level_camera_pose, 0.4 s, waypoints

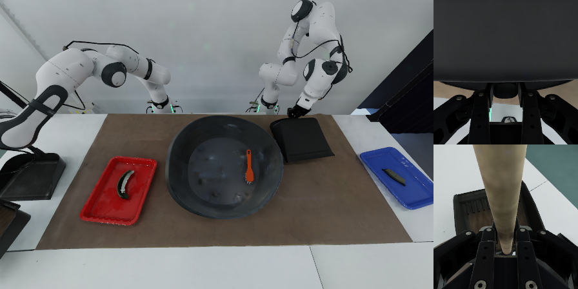R -860 543 163, -38 67 -64, -86 1 52, 21. L 485 685 699, -3 99 11, -99 -1 -15, 35. Camera 803, 2 81 58, 100 -3 0
R285636291462567436414501552021 L621671425497599511401499485035

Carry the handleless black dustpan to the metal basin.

R278640289464565433413502550000 L621671425497599511401499484000
